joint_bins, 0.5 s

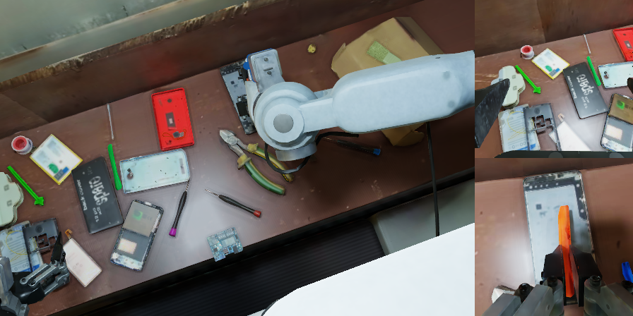R joints -4 53 -68 107 118 -1 70, 443 -95 41, 43 -2 -90, -7 -100 -1, 8. L joints 119 -72 -71 -135 -24 30 34, 302 325 208, 78 -24 -58, -28 -96 1, 101. Camera 116 59 1029, 22 -8 -97, -35 -94 0

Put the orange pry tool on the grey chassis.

126 132 127 119 126 128 123 8 128 128 128 128 128 128 128 255
